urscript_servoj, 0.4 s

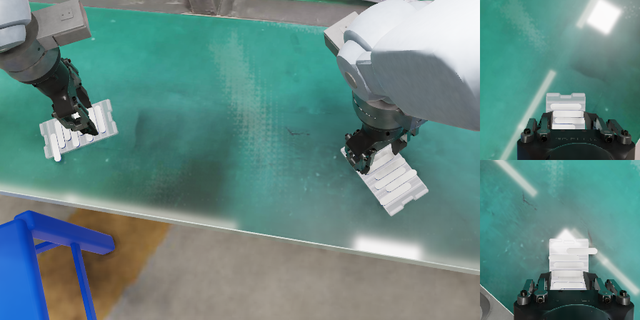R joints 54 65 -128 91 123 -36 -1, 470 -227 29, -1 1 -100, 58 -81 -1, 48. L joints 134 68 -60 -74 -78 34 34, 540 211 25, 0 -1 -100, -93 -36 1, 48. Camera 153 -201 861, 35 19 -92, 7 -98 -17
servoj([0.9405, 1.1407, -2.2312, 1.5823, 2.1505, -0.6289, -0.0165]) # right
rq_move(137) # right
servoj([2.3369, 1.1807, -1.0507, -1.2951, -1.3622, 0.5865, 0.5906]) # left
rq_move(138) # left

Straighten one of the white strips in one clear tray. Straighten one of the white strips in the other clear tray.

servoj([0.9604, 1.2193, -2.3156, 1.5720, 2.2093, -0.5741, -0.0609]) # right
rq_move(146) # right
servoj([2.3176, 1.2128, -0.9967, -1.2951, -1.4051, 0.5554, 0.5785]) # left
rq_move(145) # left
